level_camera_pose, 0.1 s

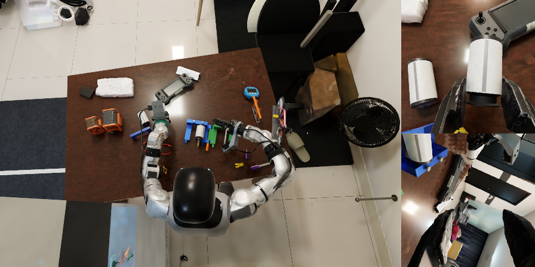R 62 896 343, -83 34 45, -41 -91 -8, 54. L -206 1008 434, -15 60 78, 99 8 12, 40. Camera 1078, -1 95 31, 100 1 0
R516724336417534545459409492054 L449752359485560578599508512040

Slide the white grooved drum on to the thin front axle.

L455747361493546589600507504000
